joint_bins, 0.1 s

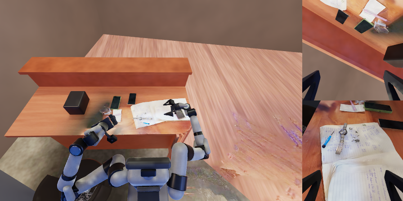R joints -16 42 0 -105 19 12 -86, 504 -144 120, 5 90 -44, 99 0 11, 89. L joints 42 73 127 -140 31 -35 -90, 277 246 333, 78 -1 -63, -32 85 -41, 89. Camera -121 0 1042, 62 -2 -79, -2 -100 2

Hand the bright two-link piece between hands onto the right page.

124 126 121 130 127 131 128 253 128 128 128 128 128 128 128 252
